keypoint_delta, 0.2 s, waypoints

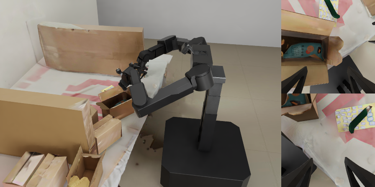R -22 1026 1727, -29 94 -17, -54 -1 84, 62. L -86 985 1532, -6 88 46, 68 -30 67, 78. Camera 1220, 0 56 83, 100 0 0

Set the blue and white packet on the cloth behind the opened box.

R480481442500498502500498490 L493490444478509498470491486
